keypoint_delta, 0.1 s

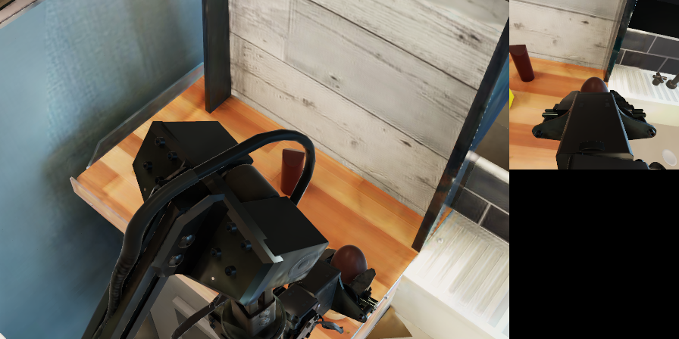R 96 601 303, 60 40 70, 79 -16 -59, 38. Camera 672, 0 81 58, 100 0 0

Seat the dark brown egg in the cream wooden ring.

R496525489540468484477484527
